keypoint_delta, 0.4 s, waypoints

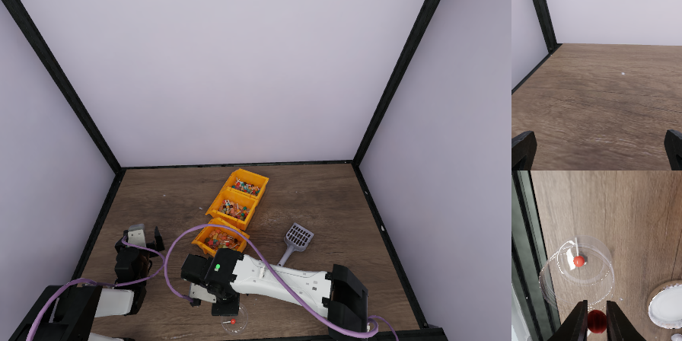R -70 753 173, -4 100 -4, -1 3 100, 12. L -384 775 395, -26 23 94, 97 5 26, 87. Camera 873, 1 75 66, 100 -1 0

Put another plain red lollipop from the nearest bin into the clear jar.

R511499471498502514498499505 L500500500504500501495499499
